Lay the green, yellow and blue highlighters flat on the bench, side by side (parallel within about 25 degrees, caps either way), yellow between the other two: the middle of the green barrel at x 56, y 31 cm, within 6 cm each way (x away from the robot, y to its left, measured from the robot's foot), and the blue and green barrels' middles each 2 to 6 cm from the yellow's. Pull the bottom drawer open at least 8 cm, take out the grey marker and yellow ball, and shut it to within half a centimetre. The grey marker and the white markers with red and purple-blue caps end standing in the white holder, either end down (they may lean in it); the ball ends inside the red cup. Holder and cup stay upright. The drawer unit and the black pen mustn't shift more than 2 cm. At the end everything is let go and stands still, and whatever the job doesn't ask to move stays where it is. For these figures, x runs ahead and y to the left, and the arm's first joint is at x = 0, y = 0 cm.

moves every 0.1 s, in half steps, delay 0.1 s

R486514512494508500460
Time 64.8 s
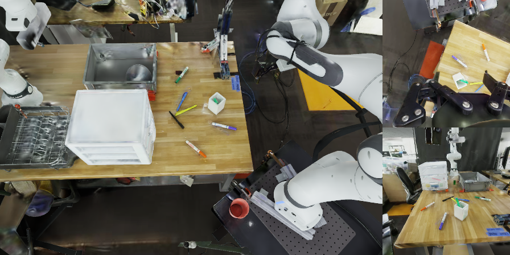C564 R575702400495599484406490467088e617625297

R473526525488516500460
R447550547476528501460
R427566568468540503465
R410588590458550501475
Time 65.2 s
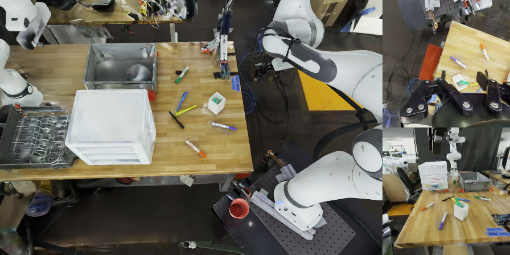C564 R571707402493598479404488474062e614625303

R400602602450556501484
R398614606446558499494
R400618608444560499500
R406622604444560499500
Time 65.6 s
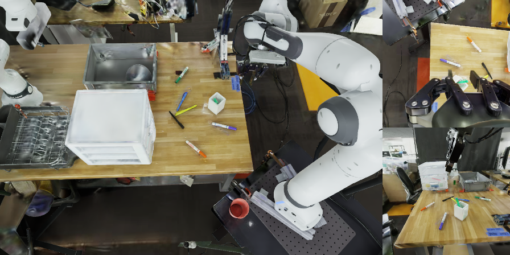C564 R557723413483591462402483504042e601630326

R410624600444560499500
R420630592444560501500
R426634586444560501500
R437630571448556501500
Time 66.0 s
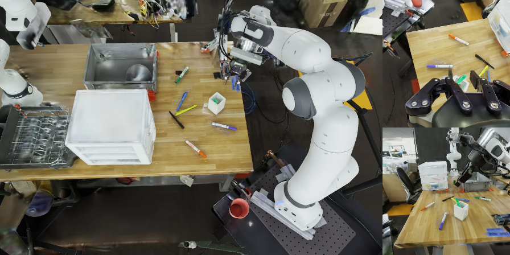C564 R545744425468578447408488538042e591645351

R447624561450552501500
R459600545458542501500
R467576537464536503500
R477536526476524503500
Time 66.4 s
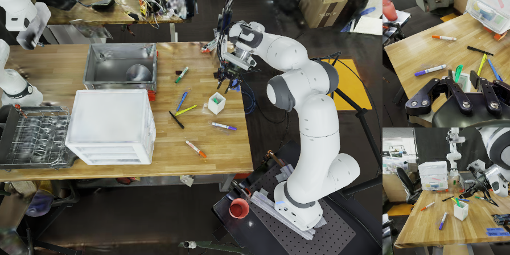C564 R538765431453566441421499561042e588662367

R482504520486514502500
R486484514492508502500
R486474510494504502500
R488476506494504502500
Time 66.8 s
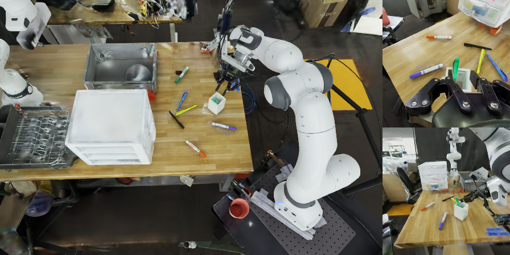C564 R537770434449562441425502566042e588668371

R490480504494504502500
R494486504494504502500
R498492502
hold
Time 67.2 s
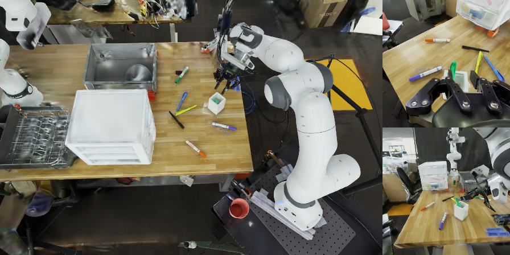C564 R536768434448561440426503567042e588668371

hold
R498504500
R498504500
hold
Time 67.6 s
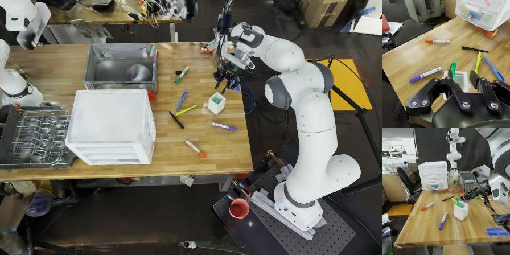C564 R536767434447560440427503568042e589669371

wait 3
R496504486504498498500
R491508474508498496500
R483522458510498496500
R479534444514498496500
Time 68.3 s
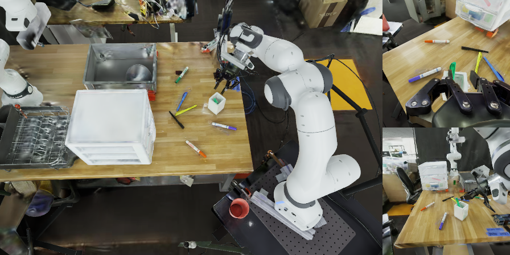C564 R535768434448560440426503567042e588669371

R481540442514498496500
R485544446512498498500
R493538454510498500500
R497536464508500502500
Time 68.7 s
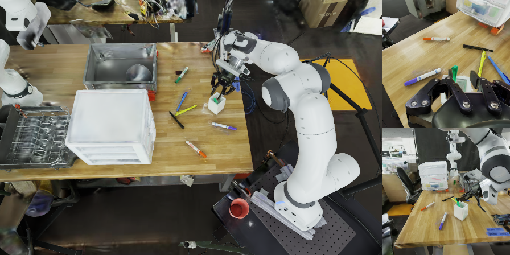C564 R531775428450563441426504567042e585667369

R501528472508500504500
R504522478508500504500
R504512482508498502500
R504506486508498502500
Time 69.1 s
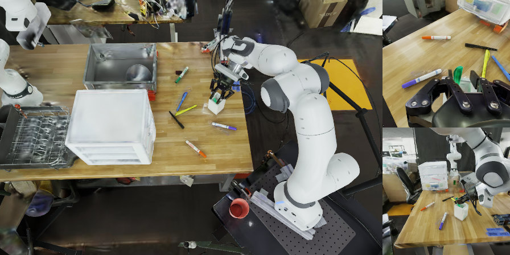C564 R530779426449563442427504568042e584667368

R504502488508498502500
R504502490508498502500
R504502488508498502500
R504504488508498502500
R504502486508498502460
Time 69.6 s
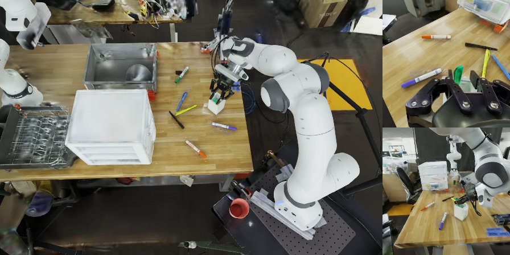C564 R530779426449564442427502568042e584666368

R504498486504498500460
R506498490502500500460
R506498494500500500470
R506500500500500500479
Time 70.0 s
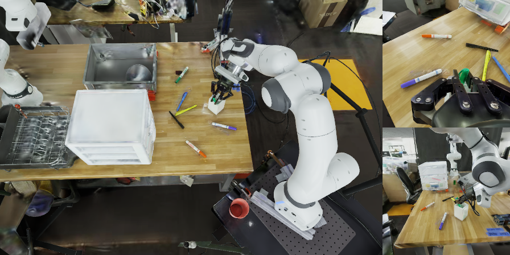C564 R530779424449565444426500567019e584664367

R504502502500500500482
R502502504500500500483
R500502504500500500483
R500504504
R500502504
R500502502
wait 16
R498496500
R500492498
R500482494
R500472490
R498454486
R496436482
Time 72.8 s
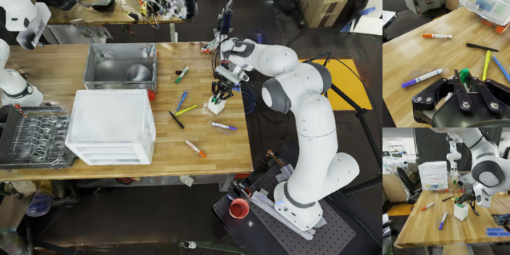C564 R530779424449565444426500567017e584663366

R495414476
R495400468
R491392454500500496490
R489390442502496494490
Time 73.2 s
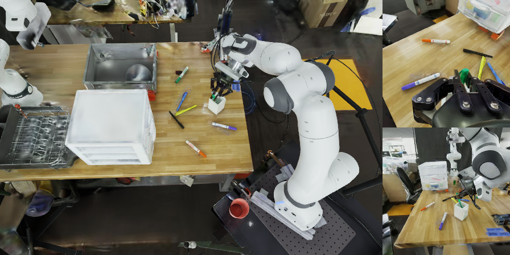C564 R528770424448565444425497566017e584659363

R476404416512486494490
R470420395520476492490
R457456367534462489490
R447484349546450491490
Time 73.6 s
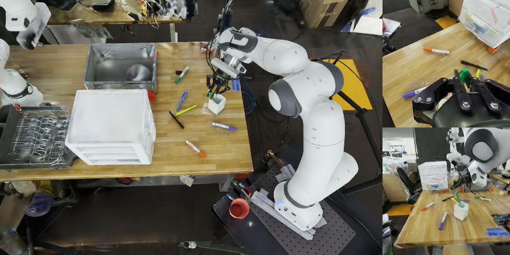C564 R521757417452568445420493560017e584650354

R440514333554442491490
R440530327558436493490
R446544329560434495490
R453550335560434495490
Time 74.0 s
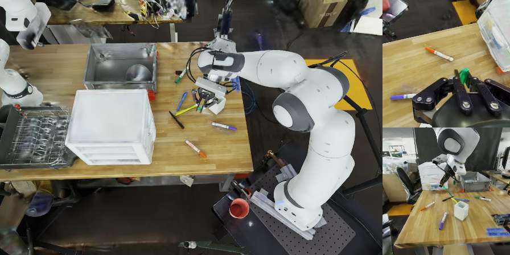C564 R506759396469582453407484533017e580641340

R459558345562434497490
R459562355562432497490
R461572365562432497490
R461580375562430497490
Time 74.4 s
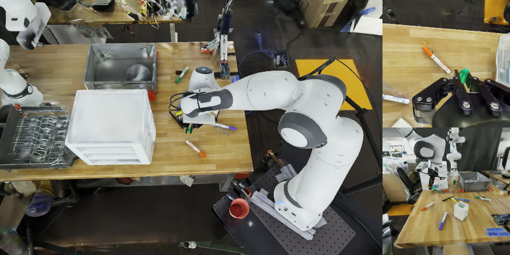C564 R494770374483594471402481496017e576637328

R466596391560432499490
R466610405558436499490
R472618427552444499490
R479620444546452499490
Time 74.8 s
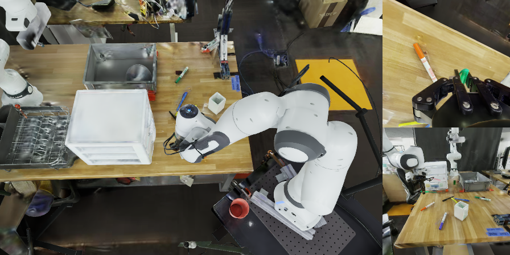C564 R487785357490599496410490458017e568640321

R485604468534464499490
R492586482524472501490
R494556494514484502490
R492532500508490502490
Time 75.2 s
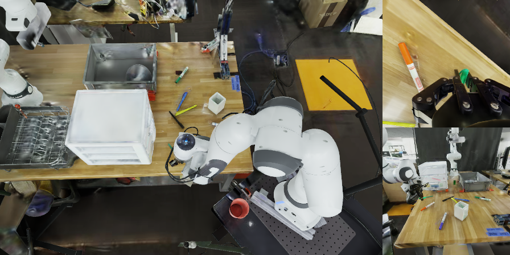C564 R485802351491599511419499441017e555648316

R490514502506496502490
R490504498
R492502494
R494502490
